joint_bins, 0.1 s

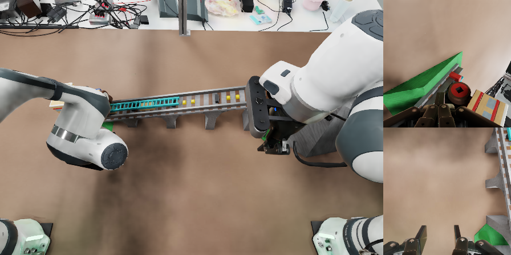R joints 61 -33 -6 -145 1 118 -34, 228 -197 325, 1 13 -99, 100 -2 0, 42. L joints -10 7 -39 -151 71 119 87, 367 362 96, 53 56 -64, 1 75 67, 0. Camera -1 -5 847, 45 -3 -89, 0 -100 3

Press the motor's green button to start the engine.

128 129 128 129 128 128 128 123 128 128 128 128 128 128 128 0
